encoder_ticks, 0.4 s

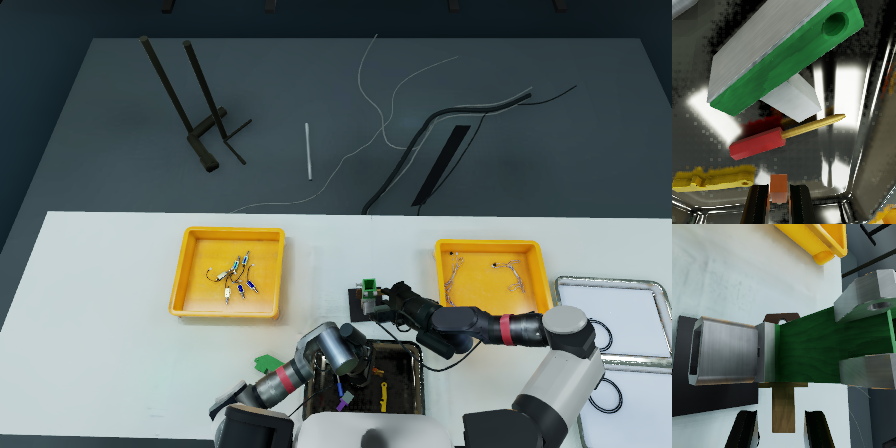R joints -78 -63 96 -112 17 27 -53, 385 -56 148, 52 59 -62, 74 4 67, 25. L joints -31 23 -43 -107 36 79 -42, 198 -17 44, -7 -40 -91, 97 -23 2, 9. Camera 30 56 1309, 45 3 -89, 3 -100 -2
1155,1330,3144,774,2246,2350,1443,25,1698,2311,1560,830,2458,2943,1572,9

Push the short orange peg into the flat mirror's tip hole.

1119,1279,3106,921,2161,1946,1552,24,1726,2458,1552,712,2516,2848,1788,0
